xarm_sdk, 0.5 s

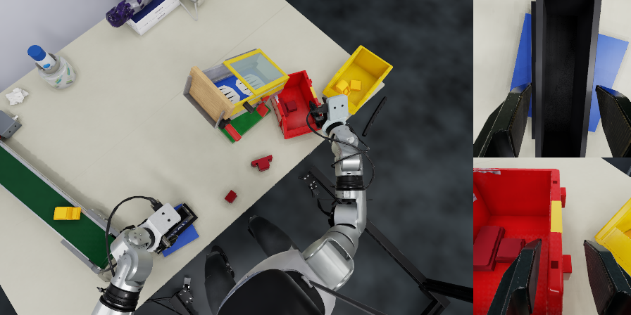R 294 -440 64, 88 -33 -35, -35 -94 -1, 35. L 257 96 50, 2 -34 -94, -99 -11 2, 51. Camera 136 -33 823, 21 -16 -96, -60 -80 0
right.set_servo_cartesian([293.9, -440.1, 64.4, -179.1, -69.7, -21.5])
right.set_gripper_position(363)
left.set_servo_cartesian([257.0, 96.5, 49.8, 178.6, -20.0, -83.2])
left.set_gripper_position(529)

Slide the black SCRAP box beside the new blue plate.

right.set_servo_cartesian([283.3, -418.2, 107.2, -205.2, -71.9, 7.3])
right.set_gripper_position(781)
left.set_servo_cartesian([258.8, 97.7, 48.5, 179.1, -19.8, -83.3])
left.set_gripper_position(0)
